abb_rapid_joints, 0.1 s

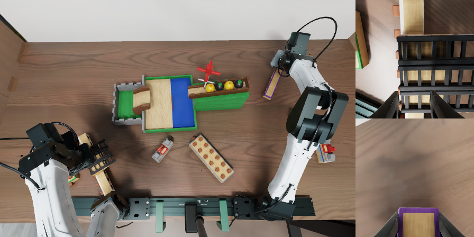R joints -12 142 114 -22 10 13, 600 -420 57, 57 -31 -76, -49 -87 -1, 31. L joints 34 63 45 -62 0 4, 158 362 132, 14 10 -99, 52 -86 -1, 29. Camera 60 37 806, 34 2 -94, 0 -100 -2
T_ROB_R: MoveAbsJ [-12.4,142.2,113.6,-22.3,9.6,12.9], vmax, fine, tool0;
T_ROB_R: g_MoveTo 30.9;
T_ROB_L: MoveAbsJ [34.1,63.1,45.1,-62.1,-0.4,4.3], vmax, fine, tool0;
T_ROB_L: g_MoveTo 28.8;

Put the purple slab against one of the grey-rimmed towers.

T_ROB_R: MoveAbsJ [-13.3,136.0,108.1,-24.7,14.7,22.1], vmax, fine, tool0;
T_ROB_R: g_MoveTo 17.5;
T_ROB_L: g_MoveTo 27.8;
